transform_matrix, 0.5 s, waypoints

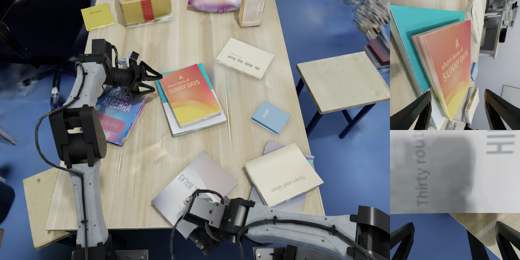R 97 -33 30, 14 17 -98, 71 -71 -2, 98. L 543 138 98, 19 -85 -50, 11 -49 87, 64. Camera -35 9 842, 47 0 -88, -2 -100 -1
right matrix: 0.692 0.707 0.145 0.097 0.687 -0.707 0.166 -0.033 0.220 -0.015 -0.975 0.030; gripper: 0.098
left matrix: 0.976 0.107 0.191 0.543 0.219 -0.488 -0.845 0.138 0.002 0.866 -0.499 0.098; gripper: 0.064

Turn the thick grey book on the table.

right matrix: 0.702 0.697 0.144 0.105 0.679 -0.717 0.156 -0.024 0.212 -0.012 -0.977 0.013
